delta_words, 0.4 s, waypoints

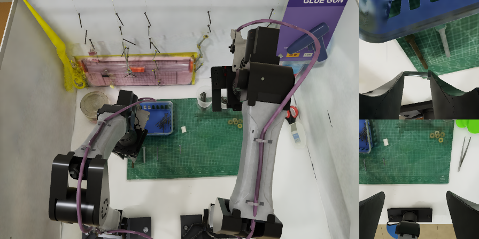R 145 612 308, -2 89 45, 100 1 4, 87. L -158 879 246, 4 100 -2, 95 -4 -30, 36. Camera 920, 1 92 40, 100 -1 0

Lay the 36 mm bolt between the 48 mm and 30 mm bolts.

R right 0 tipaway 0 L right 68 up 9 away 16 tipaway 1 ccw 57 tipleft 3 close 11
